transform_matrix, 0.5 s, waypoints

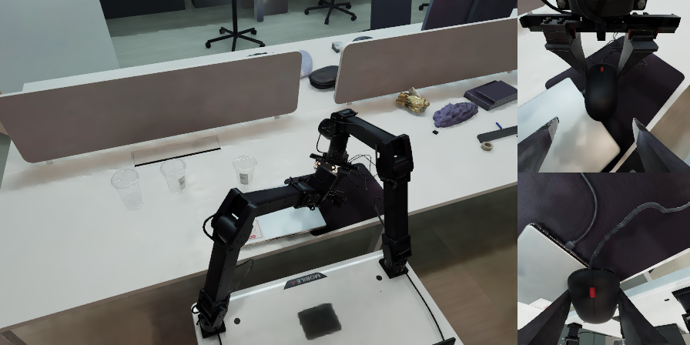R 327 -214 115, -19 18 -96, -67 -74 -1, 56. L 264 -151 147, 58 -50 -64, -66 -76 0, 87. Camera -462 312 1072, 67 -22 -71, -31 -95 0
right matrix: 0.719 -0.668 -0.192 0.327 -0.643 -0.744 0.182 -0.214 -0.265 -0.008 -0.964 0.115; gripper: 0.056
left matrix: 0.481 -0.656 0.582 0.264 -0.419 -0.755 -0.504 -0.151 0.770 -0.002 -0.638 0.147; gripper: 0.087

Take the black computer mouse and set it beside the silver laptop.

right matrix: 0.719 -0.668 -0.192 0.328 -0.643 -0.744 0.182 -0.214 -0.264 -0.008 -0.964 0.115; gripper: 0.016
left matrix: 0.474 -0.664 0.578 0.296 -0.416 -0.747 -0.518 -0.182 0.776 0.005 -0.631 0.113; gripper: 0.088
